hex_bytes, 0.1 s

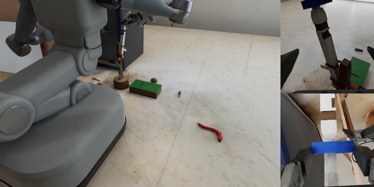R -119 259 1330, -81 50 31, -49 -30 -82, 58. L -212 302 1286, 94 28 18, 19 -2 -98, 101. Camera 755, 0 56 83, 100 0 0

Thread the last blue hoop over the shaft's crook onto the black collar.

8327FB81180882D80CD45800800800800800800001
